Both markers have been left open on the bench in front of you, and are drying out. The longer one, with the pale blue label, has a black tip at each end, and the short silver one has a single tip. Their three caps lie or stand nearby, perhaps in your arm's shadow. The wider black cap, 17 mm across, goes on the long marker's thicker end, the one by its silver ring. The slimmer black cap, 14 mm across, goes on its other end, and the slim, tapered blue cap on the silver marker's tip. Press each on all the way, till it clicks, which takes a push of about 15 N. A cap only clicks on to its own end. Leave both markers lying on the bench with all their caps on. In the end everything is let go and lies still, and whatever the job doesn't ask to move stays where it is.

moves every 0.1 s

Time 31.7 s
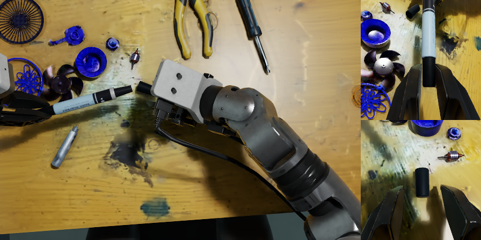C585 R494676275427564524532502595037e555641229 L462662266580560498524465410013e427616223

R495506501
R494506501
R493506502
R493506502
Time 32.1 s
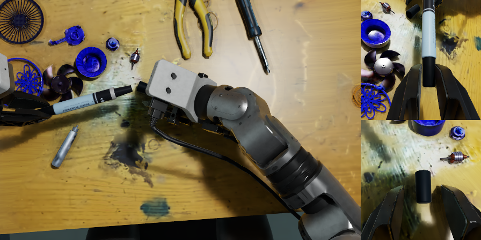C585 R492678276427564524532502595037e553641229 L462662266580560498524465410013e427616223

R494506501
R495506501
R496503501501499499463
R498501500500499499463
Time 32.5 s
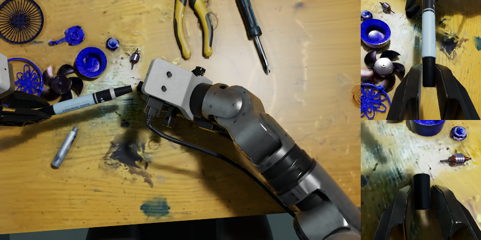C585 R491679277427564524532501595019e552641230 L462662266580560498524465410013e427616223

R499501499500499499478
R499501499500499499485
R499501499500499500485
R499501499500499500485
hold
